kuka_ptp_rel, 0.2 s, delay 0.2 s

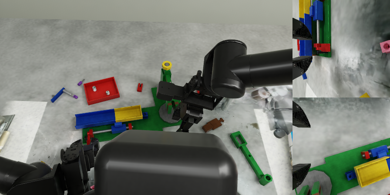R joints -120 -34 128 -116 -83 43 17, 378 -70 102, -2 28 -96, 100 -6 -4, 73. L joints -103 68 -159 -153 -95 33 -84, 312 235 98, 68 15 -72, -22 98 0, 34. Camera -20 18 833, 59 2 -81, 4 -100 0

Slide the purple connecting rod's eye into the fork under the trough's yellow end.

R: PTP_REL {A1 -4.65, A2 -0.71, A3 8.44, A4 -3.59, A5 -4.07, A6 1.65, A7 -5.36}
R: GRIP(74.3)
L: GRIP(34.6)
